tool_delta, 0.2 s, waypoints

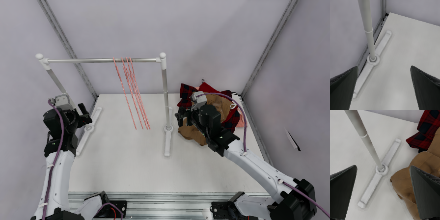R 80 577 447, -42 23 88, 91 10 41, 85. L -435 575 432, -32 29 90, 94 -2 34, 85. Camera 861, -2 78 62, 100 2 0

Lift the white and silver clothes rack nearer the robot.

R525465538515513483500 L535473546508520506500
